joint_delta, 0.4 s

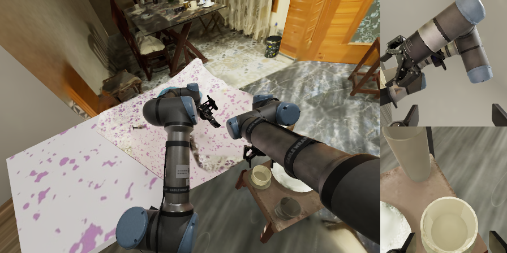R joints -49 -119 -92 -92 103 199, 412 -41 94, -55 -18 -82, -31 95 0, 87. L joints -71 -156 -52 -176 59 117, 546 210 193, -57 -74 35, 1 42 91, 87. Camera 70 2 785, 51 41 -75, 41 -89 -20

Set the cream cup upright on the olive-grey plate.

R498509515478500498501 L500500500500500500501
